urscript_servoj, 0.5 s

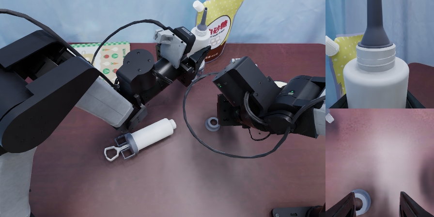R joints 45 79 43 -28 24 39, 259 -146 75, 55 -1 -83, 1 -100 2, 46. L joints -43 122 51 76 7 -1, 380 -69 160, 64 -76 10, -77 -64 0, 43. Camera -27 47 584, 49 -5 -87, -5 -100 3
servoj([0.7919, 1.3875, 0.7458, -0.4964, 0.4153, 0.6838]) # right
rq_move(135) # right
servoj([-0.7441, 2.1212, 0.8921, 1.3349, 0.1267, -0.0153]) # left
rq_move(143) # left

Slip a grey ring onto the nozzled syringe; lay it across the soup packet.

servoj([0.9238, 1.3927, 0.7474, -0.5437, 0.4684, 0.8233]) # right
rq_move(132) # right
rq_move(174) # left
